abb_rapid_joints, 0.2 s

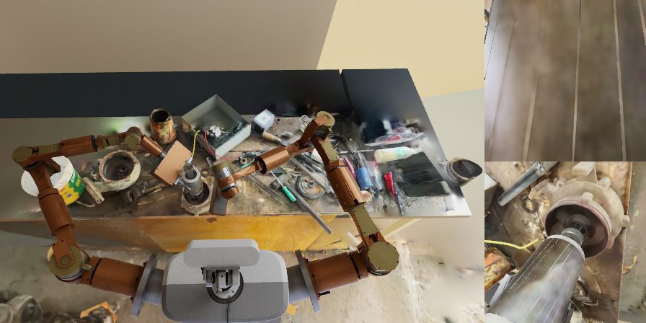R joints 4 93 27 -106 66 103 -146, 303 50 230, 39 23 -89, -92 18 -36, 84. L joints 1 45 -10 -108 -130 54 -127, 369 147 202, -31 -64 -70, 90 -43 -1, 69. Camera -122 -41 1217, 49 -1 -87, -2 -100 0
T_ROB_R: MoveAbsJ [3.7,93.0,26.8,-106.2,66.5,103.2,-146.1], vmax, fine, tool0;
T_ROB_R: g_MoveTo 83.9;
T_ROB_L: MoveAbsJ [1.1,44.5,-9.5,-108.3,-130.1,54.2,-127.4], vmax, fine, tool0;
T_ROB_L: g_MoveTo 68.5;

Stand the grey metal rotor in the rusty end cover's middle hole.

T_ROB_R: g_MoveTo 84.0;
T_ROB_L: MoveAbsJ [1.0,44.7,-9.9,-108.1,-130.4,54.1,-127.6], vmax, fine, tool0;
T_ROB_L: g_MoveTo 27.7;
